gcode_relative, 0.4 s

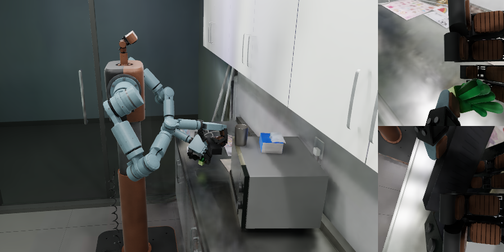R 430 -269 311, -9 -9 -99, -98 18 7, 52, tips -68 -68 111, -85 -135 118, -59 -139 115, -14 -82 61, 5 -92 53. L 437 65 58, 11 49 -86, 94 -33 -7, 21, tips -66 82 99, -75 123 111, -46 116 103, -12 82 61, 8 92 53. Camera 79 -1831 992, 13 93 -34, 99 -14 0

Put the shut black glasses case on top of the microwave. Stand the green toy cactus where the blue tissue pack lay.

T1 G91 G1 X40.1 Y-87.3 Z55.2 A-0.1 B-0.1 C2.0 S33.2
T2 G91 G1 X-8.0 Y-48.4 Z-34.1 A0.2 B-0.3 C-4.7 S18.9
T2 M100 (middle) -0.3 0.9 0.5
